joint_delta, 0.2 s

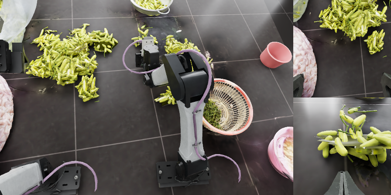R joints 14 134 63 45 8 2, 544 -113 24, 90 9 -43, 11 -99 2, 0. L joints 14 75 89 -79 6 11, 274 281 305, 44 1 -90, 3 -100 0, 90. Camera -4 -5 719, 40 -14 -91, -6 -99 13

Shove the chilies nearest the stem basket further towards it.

R570542554495620563500
